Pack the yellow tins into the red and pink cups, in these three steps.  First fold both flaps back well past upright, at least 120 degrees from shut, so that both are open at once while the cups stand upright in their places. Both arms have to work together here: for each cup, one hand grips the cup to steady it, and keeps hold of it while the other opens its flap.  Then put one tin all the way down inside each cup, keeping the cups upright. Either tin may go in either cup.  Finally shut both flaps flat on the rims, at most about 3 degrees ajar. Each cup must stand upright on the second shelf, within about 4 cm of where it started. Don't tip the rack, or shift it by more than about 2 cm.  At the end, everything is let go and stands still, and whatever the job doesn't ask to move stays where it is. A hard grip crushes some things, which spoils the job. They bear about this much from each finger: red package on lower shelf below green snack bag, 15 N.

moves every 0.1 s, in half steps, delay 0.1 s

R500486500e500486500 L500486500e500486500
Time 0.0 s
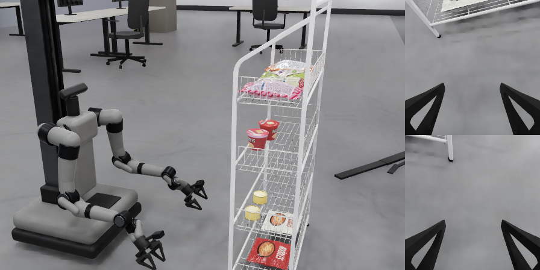C520 R456780632566566463468480407089e349726680 L503779761574566487466520408089e389726791

R500468494e502472499 L498476501e500472500
R502456493e502460499 L497466499e500460500
R501454497e502456499 L497462499e500458500
R501454497e501456497 L498458501e500456500
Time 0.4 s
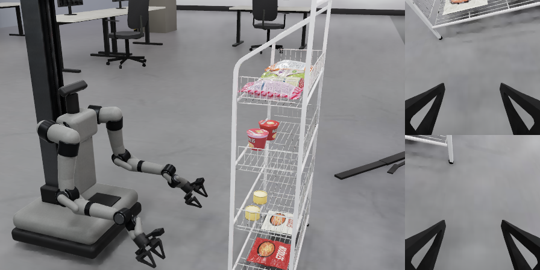C520 R456776632566566463468480407089e349722680 L503774761574566487466520408089e389722791

R501454496e501456497 L498458501e500456500
R501454496e502456499 L499460503e500456500
R501452496e502456499 L501458502e500456500
R501452497e502456499 L500458500e500456500
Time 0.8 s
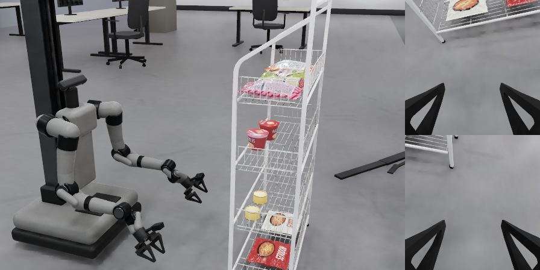C520 R456769632566566463468480407089e349715680 L503767761574566487466520408089e389715791

R501454497e501454497 L497460499e500456500
R501452496e501454497 L497460499e500456500
R501452496e502454499 L498460501e500456500
R501454497e502456499 L498458501e500456500
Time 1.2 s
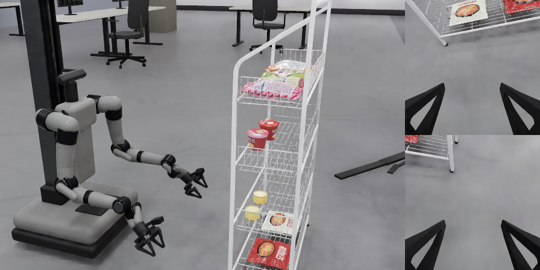C520 R456761632566566463468480407089e349707680 L503759761574566487466520408089e389707791

R501454496e502456499 L498458501e500456500
R501454496e502456499 L499460503e500456500
R501454497e502456499 L500458500e500456500
R501452497e501456497 L500460500e500456500
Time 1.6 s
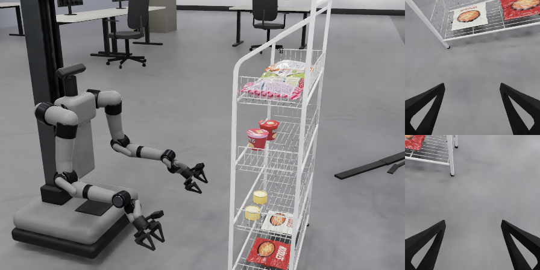C520 R456754632566566463468480407089e349700680 L503752761574566487466520408089e389700791

R501452496e501456497 L498460501e500456500
R501452496e502456499 L498458501e500456500
R503452497e502456499 L498458501e500456500
R503452497e502456499 L498460501e500456500
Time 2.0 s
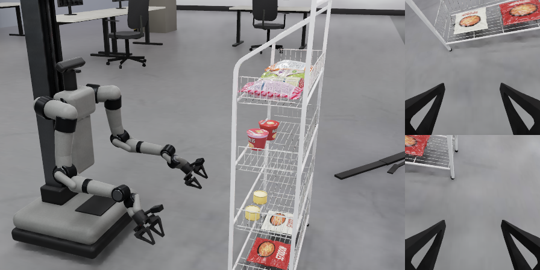C520 R456747632566566463468480407089e349693680 L503745761574566487466520408089e389693791

R501454496e501456497 L500458500e500456500
R501454496e501454497 L498458501e500456500
R501454496e502454499 L498460501e500456500
R501452496e502456499 L498458501e500456500
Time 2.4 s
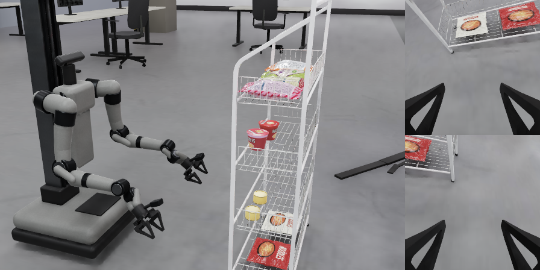C520 R456740632566566463468480407089e349686680 L503738761574566487466520408089e389686791

R501452496e500456500 L498460501e500456500
R501452497e502456499 L498460501e500456500
R501454497e502456499 L501458502e500456500
R501454496e501456497 L501458502e500456500
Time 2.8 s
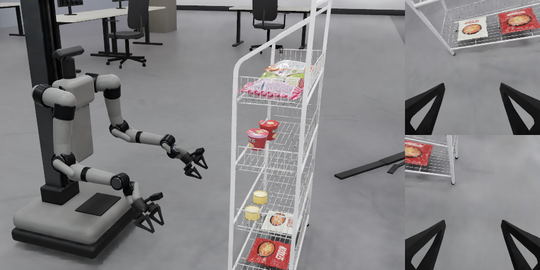C520 R456734632566566463468480407089e349680680 L503732761574566487466520408089e389680791

R501454496e501456497 L498460501e500456500
R501452496e502454499 L497460499e500456500
R501464497e502466499 L497472499e500468500
R501478497e502480499 L498484501e500482500
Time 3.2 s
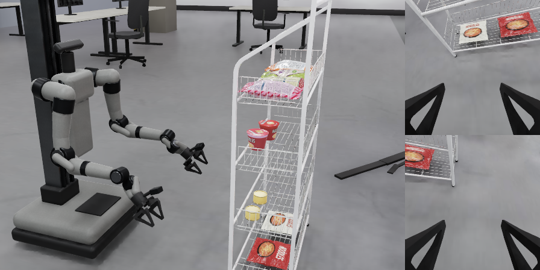C520 R456727632566566463468480407089e349674680 L503725761574566487466520408089e389674791

R502488495e502492499 L499496503e500492500
R503492497e502494499 Le500496500
R501494497e502496499 Le500496500
R501496496e502496499 Le500496500
R501496497
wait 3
R493476505503494497500 L489474487495508498460
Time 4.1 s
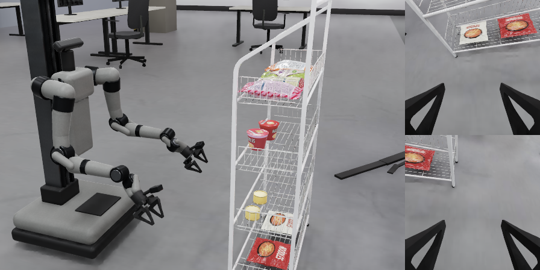C520 R456726632566566464469481407089e347673679 L503724761574565486466519408082e388673793

R487452511504486492500 L479448476490514495460
R480416516505476483500 L462416460485524493460
R467406520507472483500 L449406452482532492460
R464398524508468482500 L444398450480534490462
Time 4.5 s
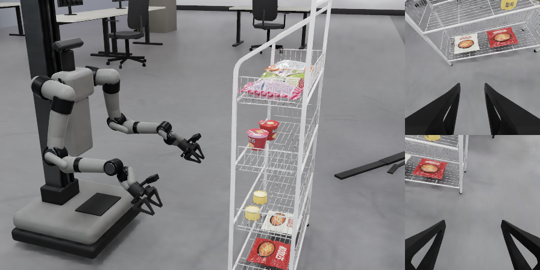C520 R453708636579558479482488402089e337672675 L496705751574557465451512414014e383673800

R465396527508466482500 L445398454480532492477
R465394527508466482500 L447396457482532492500
R467396531508466482500 L447394453481532490500
R469396532508466482500 L450394454481532490500
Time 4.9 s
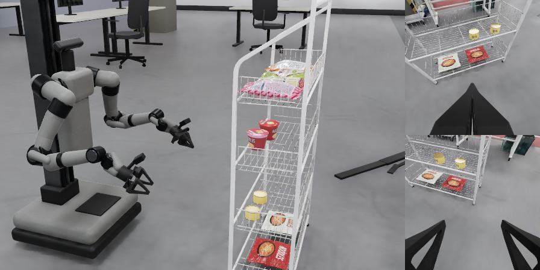C520 R447685641588547502504496400089e325670670 L486683741567544441432505426000e379672808

R469394532508466482500 L449396452480532490500
R470390534508466480500 L449392452480532490500
R472390534508466480500 L448390451480532490500
R475406532507470483500 L455400457481530490500
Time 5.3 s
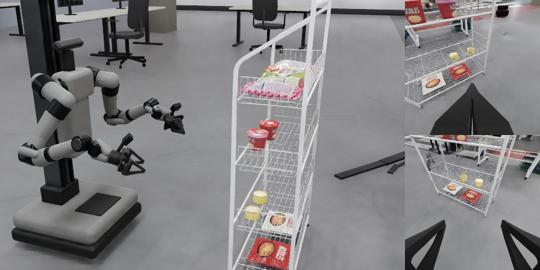C520 R441666646591536522524500403089e320667668 L477664732556531423419500441000e379670812

R480418526505476483500 L461412461484526491500e527468535
R485438522504482488500 L473430471489518493500e535456551
R488452515503486490500e492484484 L483442483495512491500
R495472510502492495500e493484486 L494468494498506494500
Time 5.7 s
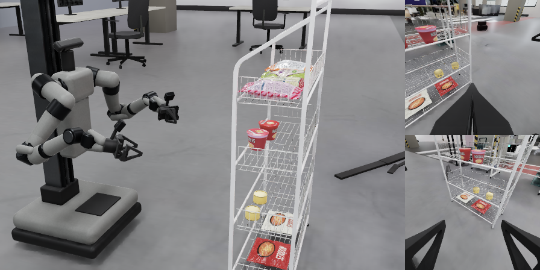C520 R438652650590526536537500407089e318666667 L470650726544522413411499454000e383665818

R499490503 L500486500
L503494501
L503494501
L503494501
L502494499
L502494499
L500496500
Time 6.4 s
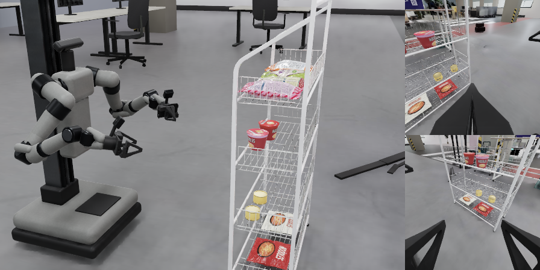C520 R438652650589526537538500408089e318665665 L470649726544522413411500455000e384663820

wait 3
B504503501
B508505501
B512508501
B515510500
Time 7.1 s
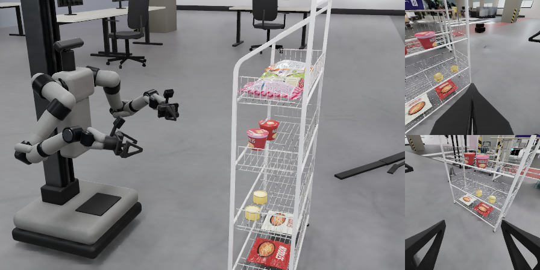C520 R439652650589526537538500408089e319665666 L471649726544522413411500455000e386663820

B516511500
B516511500
B516511500
B516511500
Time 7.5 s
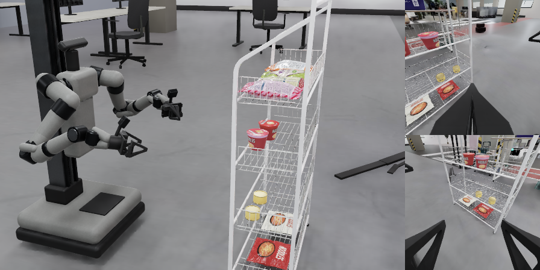C520 R444652652589526537538500407089e324665667 L476649727544522413411500455000e390663821

B516511500
B516511500
B516511500
B516511500
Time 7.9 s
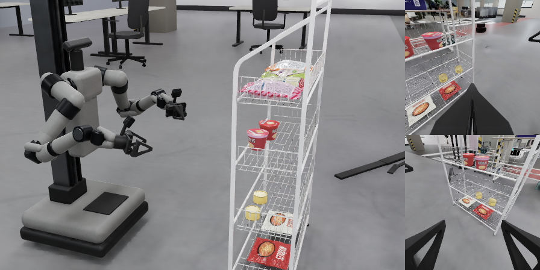C520 R448652653589526537538500407089e328665668 L481649728544522413411500455000e395663823

B516511500
B516511500
B516511500
B516511500
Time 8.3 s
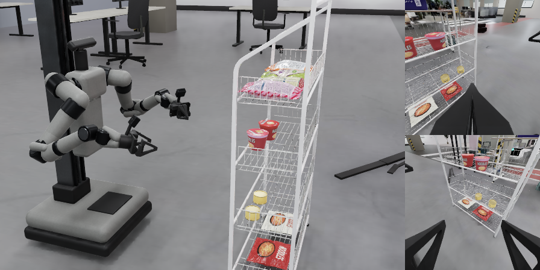C520 R454652654589526537538500407089e334665670 L486649730544522413411500455000e400663824

B516511500
B516511500
B516511500
B516511500
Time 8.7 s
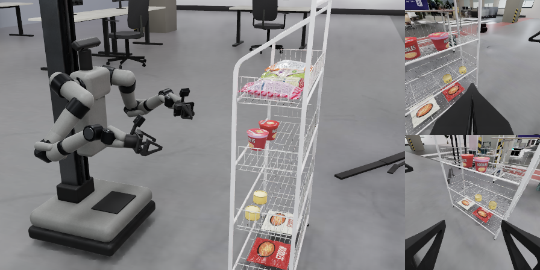C520 R459652656589526537538500407089e339665671 L491649731544522413411500455000e405663825

B516511500
B516511500
B516511500
B516511500
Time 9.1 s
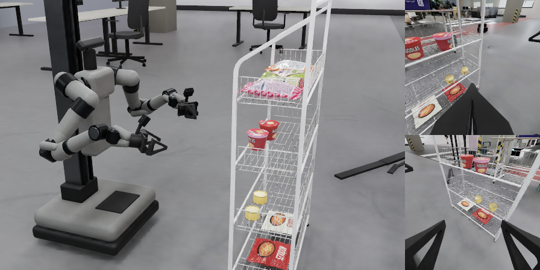C520 R463652657589526537538500407089e343665672 L495649732544522413411500455000e409663826

B516511500
B516511500
B516511500
B516511500
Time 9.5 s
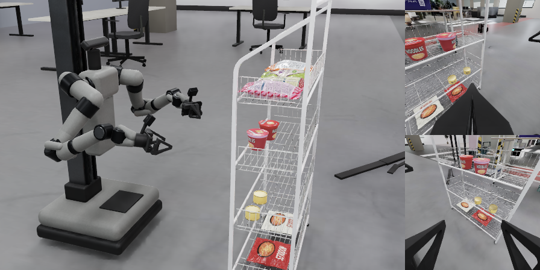C520 R468652658589526537538500407089e348665673 L500649734544522413411500455000e415663828

B516511500
B516511500
B516511500
B516511500
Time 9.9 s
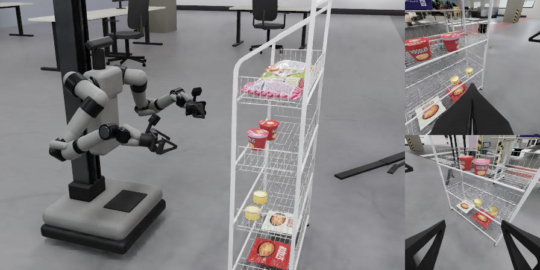C520 R472652659589526537538500407089e352665674 L504649735544522413411500455000e419663829

B516511500
B515511500
B515511500
B516511500
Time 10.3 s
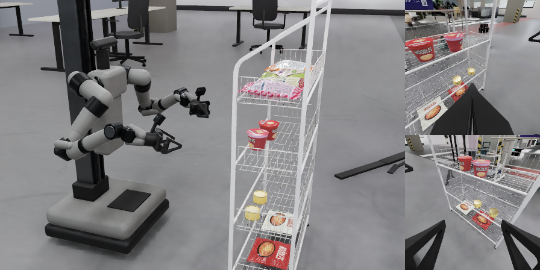C520 R477652660589526537538500407089e357665676 L509649736544522413411500455000e423663830

B516511500
B516511500
B516511500
B516511500
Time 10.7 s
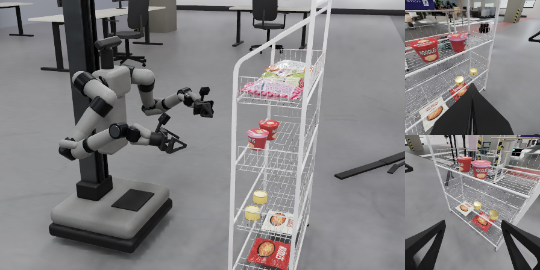C520 R482652662589526537538500407089e362665677 L514649737544522413411500455000e429663832

B516511500
B516511500
B516511500
B516511500
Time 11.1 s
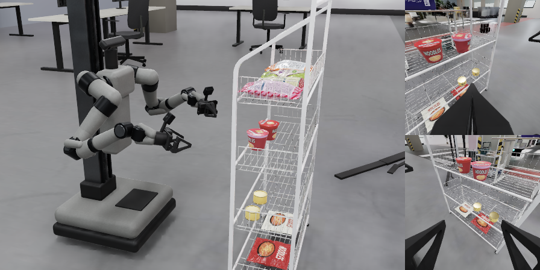C520 R487652663589526537538500407089e367665678 L519649739544522413411500455000e433663833

B516511500
B516511500
B516511500
B516511500
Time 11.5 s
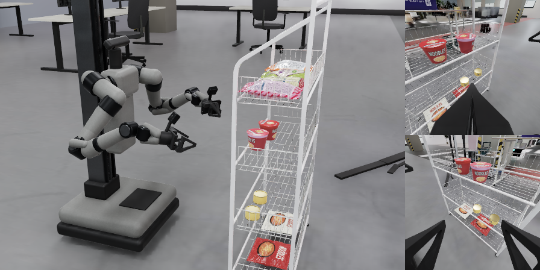C520 R491652664589526537538500407089e371665679 L523649740544522413411500455000e438663834

B516511500
B516511500
B516511500
B516511500
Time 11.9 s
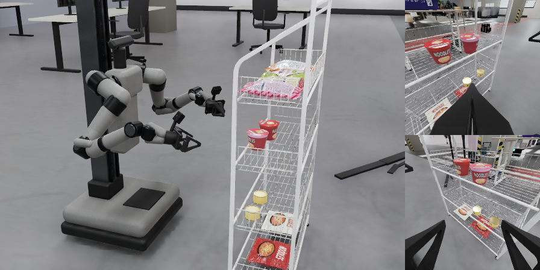C520 R497652666589526537538500407089e376665681 L529649741544522413411500455000e443663835

B516511500
B516511500
B516511500
B516511500
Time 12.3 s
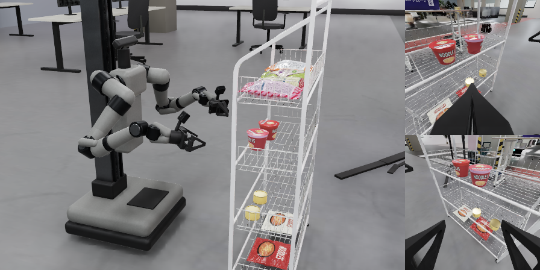C520 R501652667589526537538500407089e381665682 L533649742544522413411500455000e447663836

B516511500
B516511500
B516511500
B516511500
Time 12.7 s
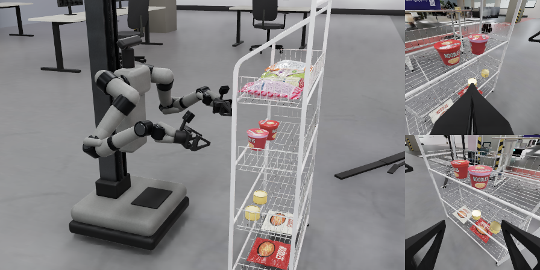C520 R505652668589526537538500407089e385665683 L538649743544522413411500455000e452663838

B516511500
B516511500
B516511500
B516511500
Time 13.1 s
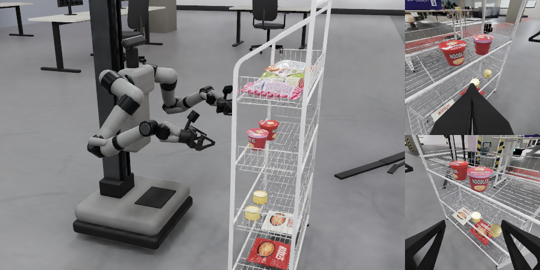C520 R510652669589526537538500407089e390665684 L542649745544522413411500455000e457663839

B516511500
B516510500
B516510500
B511508500
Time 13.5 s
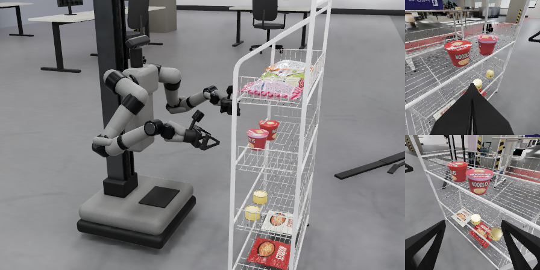C520 R515652670589526537538500407089e394665685 L547649746544522413411500455000e461663840

B507505500
hold
hold
hold
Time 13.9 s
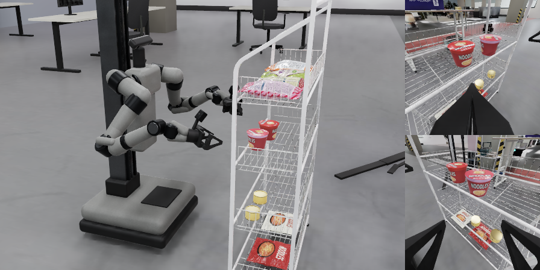C520 R517652671589526537538500408089e399663684 L549649746544522413411500455000e465663839

hold
R523502500500492500500 L504500475
R547506500500484500500 L505500449497504499500
R581510501500472500500 L509500412497506499500
R603508497497466499500 L518502396497504499500
R600504494496468499500 L514496378497506497500e568486433
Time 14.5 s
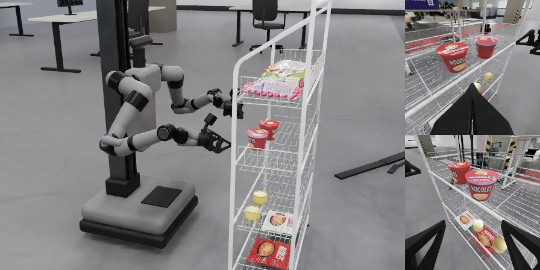C520 R533657672580525554556502417089e411657677 L549651727540521411409499459000e472662832

R588492492495472498500 L519492381496504495500e563486427
R568490495497480497500 L517494394496504495500
R551492501499486496500 L513492406497504497500
R525492504499492498500 L509496431
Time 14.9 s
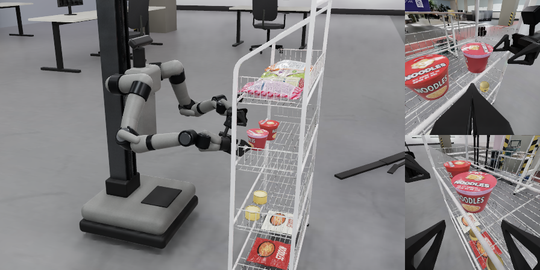C520 R546657670573525563566500424089e424650672 L551651708537518409408499462000e481661820

R507498502 L506494447497504499500
L506496475
L502500489
L498502494
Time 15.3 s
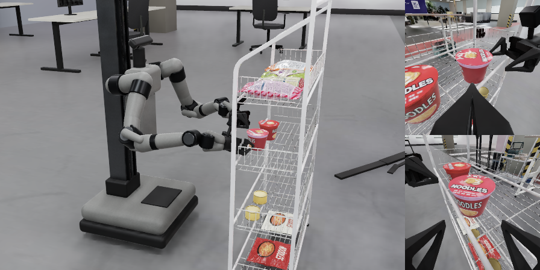C520 R546656670573525564566500425089e426650672 L552651703537517409407499462000e483661815

L498502494
L498502494
L498502494
L499500496
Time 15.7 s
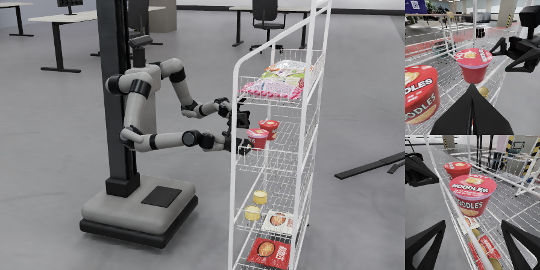C520 R546657670572526564566500425089e426650672 L552651703537517409407499463000e483661815

hold
hold
R513498512
R526496525
R538496535
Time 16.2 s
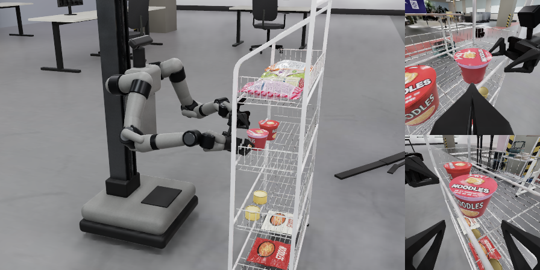C520 R548657673572526565567500426089e428650673 L552651703536517408407499463000e483661814

R542496534
R541500532
R538502529
R531502523
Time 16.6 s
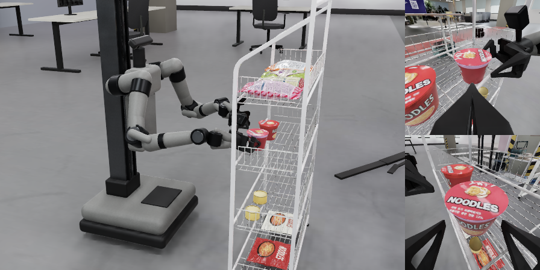C520 R556658681572526565567500426089e434650675 L552651703536517408407500463000e483661814

R528500520
R522498515
R519498510
R512498504
